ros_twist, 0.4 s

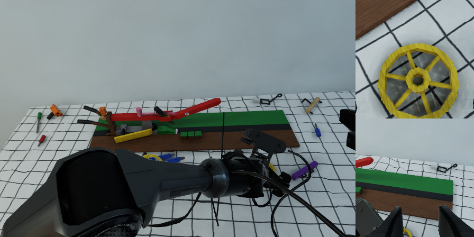R 249 -243 293, 89 17 -42, 20 -98 2, 28. L 313 -161 39, 52 -40 -75, -61 -80 0, 92. Camera -9 26 550, 72 3 -70, 0 -100 -5

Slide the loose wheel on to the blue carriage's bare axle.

right_twist: {linear: {x: 0.000, y: 0.000, z: 0.000}, angular: {x: 0.00, y: 0.00, z: 0.00}}
right_gripper: {position: 0.029}
left_twist: {linear: {x: 0.035, y: -0.030, z: -0.052}, angular: {x: 0.02, y: 0.00, z: 0.03}}
left_gripper: {position: 0.093}
